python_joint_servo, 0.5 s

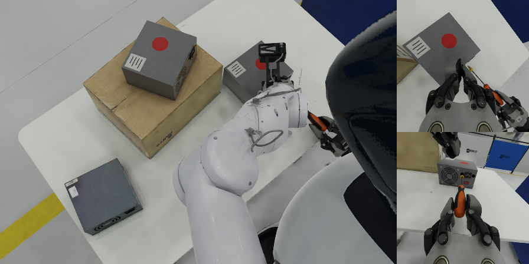R joints -125 -80 95 -83 -88 2 -52, 239 -308 60, 100 -1 0, -1 -99 15, 24. L joints -1 -117 42 -59 -48 26 4, 397 -280 130, 44 -57 -70, -67 -72 16, 0. Camera 145 224 1082, 27 -23 -93, -66 -76 0
right.servo_j([-2.179, -1.398, 1.656, -1.442, -1.529, 0.036, -0.912])
right.gripper.move(0.024)
left.servo_j([-0.014, -2.037, 0.726, -1.033, -0.841, 0.447, 0.063])
left.gripper.move(0.000)

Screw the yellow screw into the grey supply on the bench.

right.servo_j([-2.194, -1.369, 1.623, -1.471, -1.962, 0.553, -0.743])
right.gripper.move(0.000)
left.servo_j([0.084, -2.050, 0.714, -0.897, -0.669, 0.391, -0.009])
